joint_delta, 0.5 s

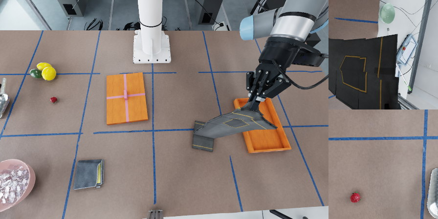R joints 83 -97 105 -92 141 9, 438 -711 219, -5 12 -99, -2 -99 -12, 88. L joints -63 -117 -112 -115 -107 -150, 665 286 444, 68 -28 -68, 72 9 68, 12. Camera 848 4 825, -42 6 -91, 5 100 4

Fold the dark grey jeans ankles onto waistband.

L436379554568513453488
